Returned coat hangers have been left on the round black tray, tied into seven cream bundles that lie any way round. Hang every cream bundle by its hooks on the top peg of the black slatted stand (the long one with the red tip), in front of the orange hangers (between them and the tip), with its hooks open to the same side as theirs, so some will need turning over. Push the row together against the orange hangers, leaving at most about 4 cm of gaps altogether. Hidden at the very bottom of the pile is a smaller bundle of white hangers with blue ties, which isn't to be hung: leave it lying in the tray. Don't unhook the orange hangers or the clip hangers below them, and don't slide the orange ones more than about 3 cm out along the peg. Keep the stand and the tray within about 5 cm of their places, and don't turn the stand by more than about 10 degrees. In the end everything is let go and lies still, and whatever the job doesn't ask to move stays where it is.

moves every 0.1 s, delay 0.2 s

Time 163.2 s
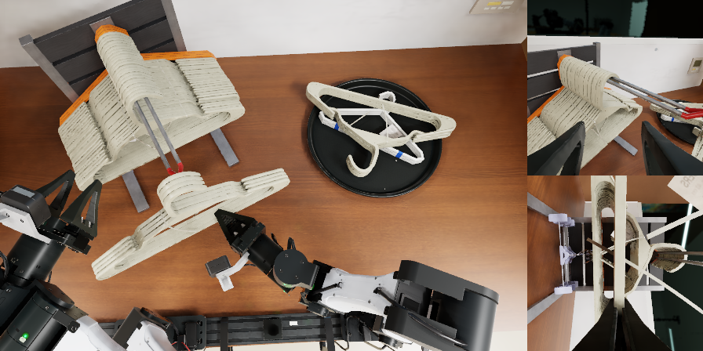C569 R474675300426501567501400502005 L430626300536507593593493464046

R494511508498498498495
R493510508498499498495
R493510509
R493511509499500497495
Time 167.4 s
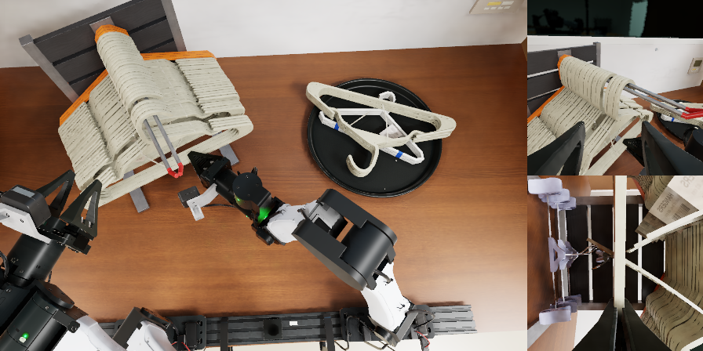C569 R455688338425504566500400505005 L430626300536507593593493464046

R497504507
R497504507
R497504508
R497505508
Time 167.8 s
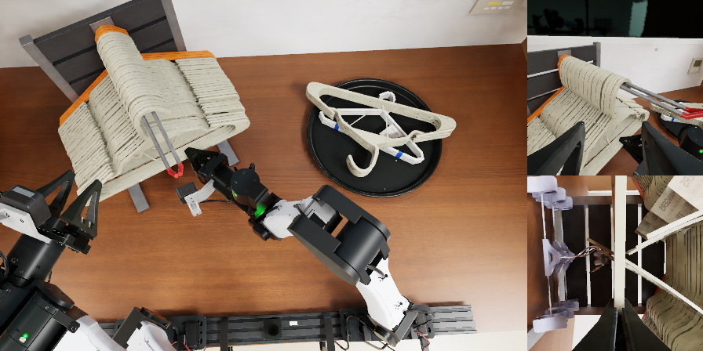C569 R454688340425502566501400505005 L430626300536507593593493464046

R499504506
R500505504
R500504503
R500504503
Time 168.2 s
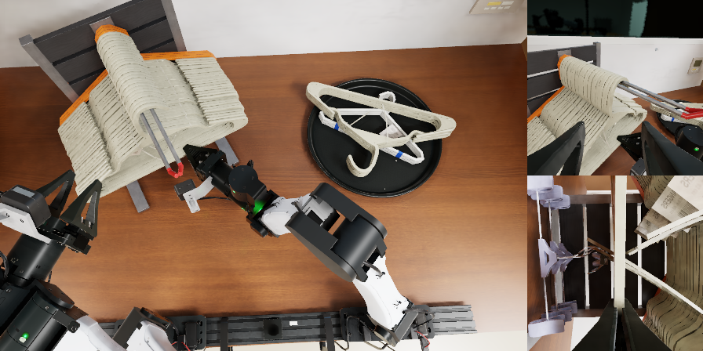C569 R453688342424501565502400504005 L430626300536507593593493464046

R501504503
R501504503
R501504502
R501504502
R501504501
R501504501
R500502500500500499540
R500500500500500500540
R500499498500500500525
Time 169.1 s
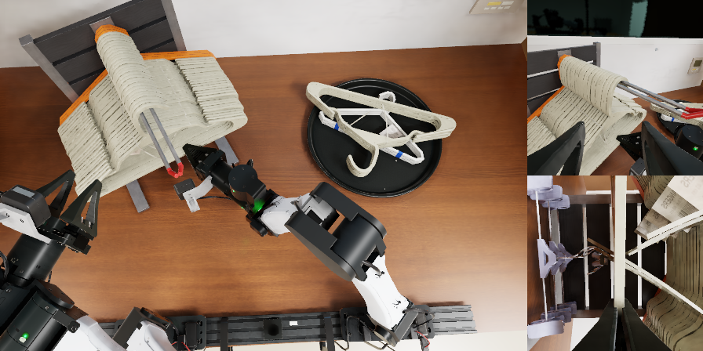C569 R452688342424501565502400504013 L430626300536507593593493464046

R499500495
R499500495
R499499495
R499498495
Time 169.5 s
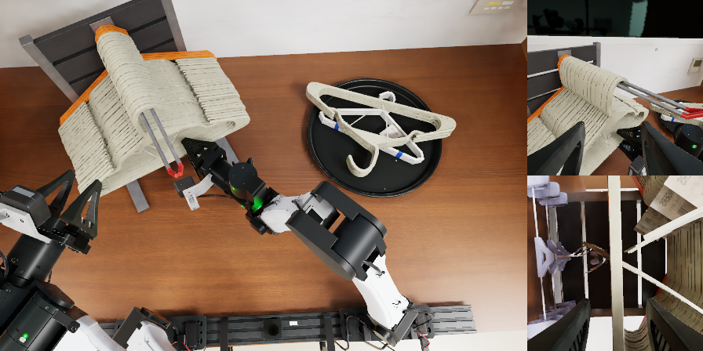C569 R452688343425501566502400505045 L430626300536507593593493464046

R499498495
R500498496
R501498497
R501499498
R501499498
R501499498
R501499497
R501499497
R501498498
R500496498
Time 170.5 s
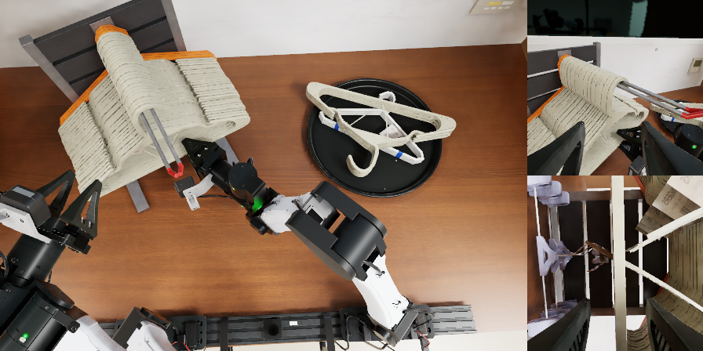C569 R453689343425502566502400505045 L430626300536507593593493464046

R499496498
R499497499
hold
hold
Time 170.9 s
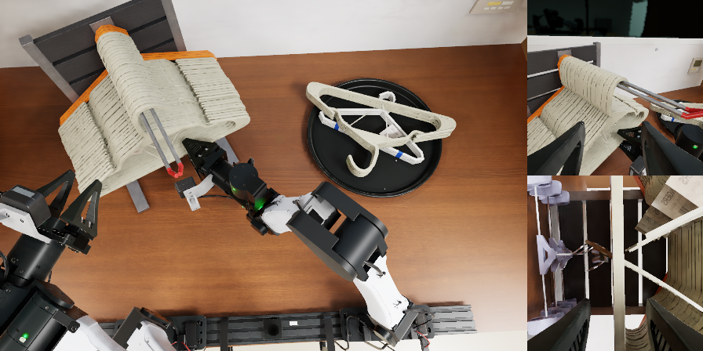C569 R453688343425502566501400504045 L430626300536507593593493464046

hold
R507500491
R516500483
R522500478
R523499478499501500500
R522501483494504500500
